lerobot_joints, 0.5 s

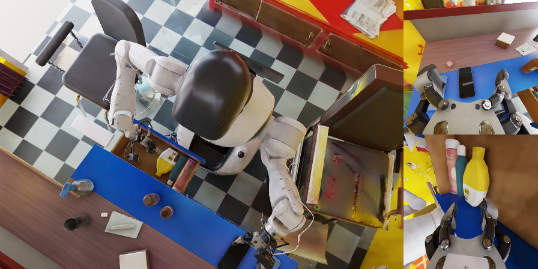R joints -111 -28 88 -109 12 -8 54, 255 -217 821, 14 77 -62, 11 -64 -76, 56. L joints 85 -85 -124 -128 51 -32 -63, 452 348 1082, 93 -25 -26, -25 -97 1, 120. Camera 284 68 2112, -17 -10 -98, -49 87 0
{"right_j1.pos": -110.7, "right_j2.pos": -28.4, "right_j3.pos": 87.6, "right_j4.pos": -109.1, "right_j5.pos": 11.5, "right_j6.pos": -8.3, "right_j7.pos": 54.4, "right_grip.pos": 47, "left_j1.pos": 84.6, "left_j2.pos": -85.4, "left_j3.pos": -123.5, "left_j4.pos": -128.1, "left_j5.pos": 50.5, "left_j6.pos": -31.9, "left_j7.pos": -62.6, "left_grip.pos": 100}

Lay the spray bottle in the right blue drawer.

{"right_j1.pos": -125.1, "right_j2.pos": -26.6, "right_j3.pos": 101.2, "right_j4.pos": -117.1, "right_j5.pos": 9.2, "right_j6.pos": -4.1, "right_j7.pos": 46.9, "right_grip.pos": 47, "left_j1.pos": 84.6, "left_j2.pos": -85.4, "left_j3.pos": -123.5, "left_j4.pos": -128.1, "left_j5.pos": 50.5, "left_j6.pos": -31.9, "left_j7.pos": -62.6, "left_grip.pos": 100}
